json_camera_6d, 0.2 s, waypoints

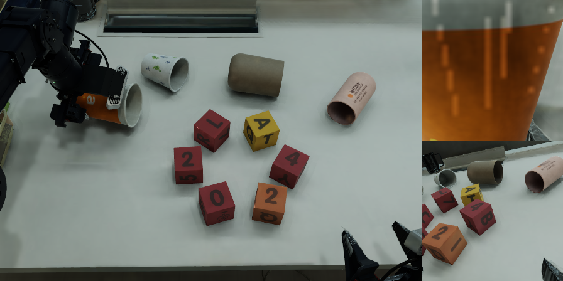R 235 137 626, -31 -66 68, 93 -6 36, 88. L -237 -79 839, 12 34 93, -18 93 -31, 67. Camera 703, 2 -56 -83
{"right": {"position": [0.235, 0.137, 0.626], "rotation": [0.196, -0.747, -0.635, 0.929, -0.065, 0.363], "gripper": 0.088}, "left": {"position": [-0.237, -0.079, 0.839], "rotation": [0.976, 0.133, -0.171, -0.182, 0.932, -0.314], "gripper": 0.067}}

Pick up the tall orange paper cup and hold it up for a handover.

{"right": {"position": [0.235, 0.136, 0.626], "rotation": [0.196, -0.747, -0.635, 0.929, -0.065, 0.363], "gripper": 0.088}, "left": {"position": [-0.240, -0.098, 0.793], "rotation": [0.976, 0.135, -0.171, -0.182, 0.937, -0.298], "gripper": 0.060}}
